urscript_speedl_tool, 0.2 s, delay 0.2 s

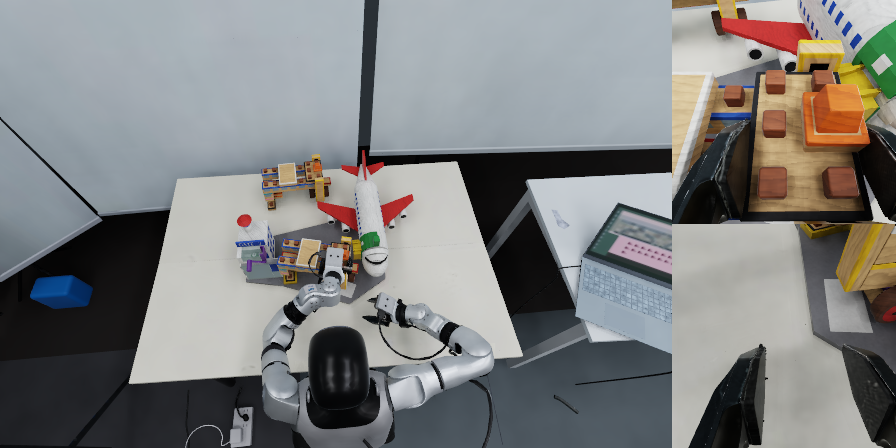R 75 1065 342, -82 50 27, 31 -1 95, 48. L -15 990 484, 14 48 87, 99 -2 -15, 63. Camera 1153, -2 85 52, 100 2 0

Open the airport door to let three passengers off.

speedl(in_tool([0.112, 0.081, -0.037, -0.59, 0.07, 0.33]), a=5) # right
rq_move(127) # right
speedl(in_tool([0.017, 0.002, 0.050, 0.25, -0.03, -0.11]), a=5) # left
rq_move(93) # left
